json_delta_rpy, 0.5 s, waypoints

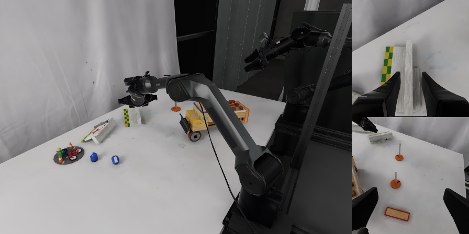R 228 -267 256, 80 22 -55, 33 -94 11, 100. L 602 72 88, 55 -51 -66, -67 -74 2, 33. Camera -47 715 497, 50 -73 -47, -83 -56 0

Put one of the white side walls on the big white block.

{"right": {"position": {"x": 0.0, "y": 0.2, "z": 0.1}}, "left": {"position": {"x": 15.4, "y": -3.7, "z": -43.4}, "rotation": {"roll": 0.0, "pitch": -0.1, "yaw": 0.8}, "grip": 0.34}}
